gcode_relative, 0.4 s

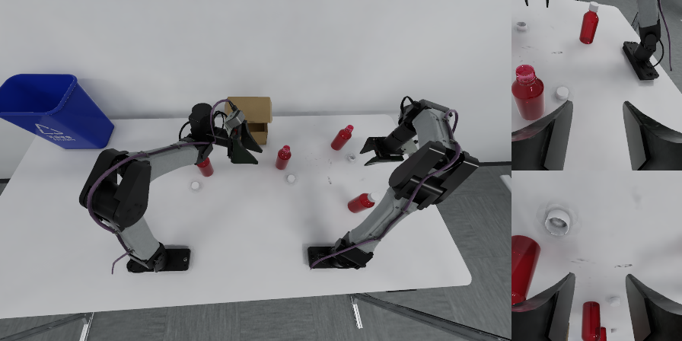R 364 -478 106, -4 1 -100, -100 1 4, 55. L 312 -24 214, -28 -96 -2, -93 26 27, 54. Camera -1 1 728, 44 -3 -90, -1 -100 3

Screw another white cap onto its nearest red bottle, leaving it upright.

T1 G91 G1 X23.2 Y-2.3 Z-15.4 A-0.2 B-0.7 C-4.5 S55.6
T2 G91 G1 X-0.3 Y-0.3 Z0.2 A-0.1 B0.1 C-0.1 S54.1
